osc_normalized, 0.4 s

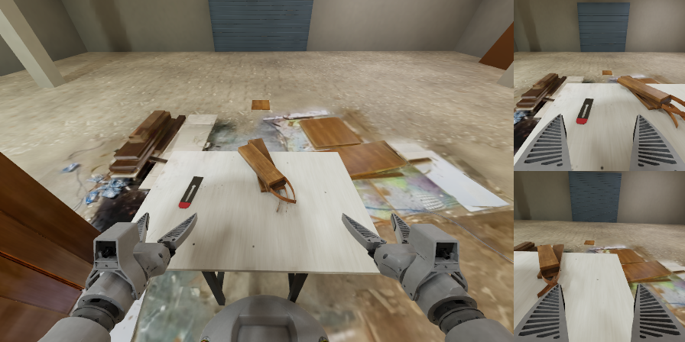R 347 -272 198, 93 -2 -36, -1 -100 3, 119. L 346 257 203, 93 -1 -36, -1 -100 0, 119. Base. Camera 55 24 629, 75 1 -67, 0 -100 -1

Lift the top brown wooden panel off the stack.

[0.190, 0.161, -0.095, -0.002, 0.094, 0.077, -0.98, 0.000, 0.000, 0.000, 0.000, 0.000, 0.000, -0.98, 0.000, 0.000, 0.000]
